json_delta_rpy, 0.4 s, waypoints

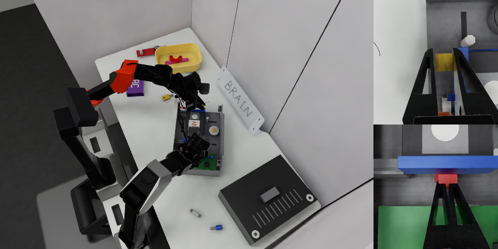R 355 -131 112, 35 61 -71, 87 -50 -1, 0. L 479 27 127, 57 -34 -75, -52 -86 0, 16. Camera 107 -571 1157, 23 45 -86, 90 -45 0

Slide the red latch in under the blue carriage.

{"right": {"position": {"x": 2.2, "y": 3.4, "z": -0.4}, "rotation": {"roll": 0.2, "pitch": -0.3, "yaw": 0.1}}, "left": {"grip": 0.00}}
